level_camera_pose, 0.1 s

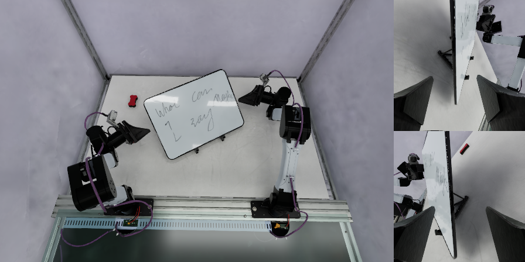R 226 840 677, -96 -5 28, 16 74 66, 83. L -229 809 473, 70 9 71, 50 -78 -39, 71. Camera 949, 0 86 50, 100 0 0
R556710419404495528516574566083 L443702368570509571550422461071

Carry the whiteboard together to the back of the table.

R556708419404495528516572567084 L442703369567510574551422464072
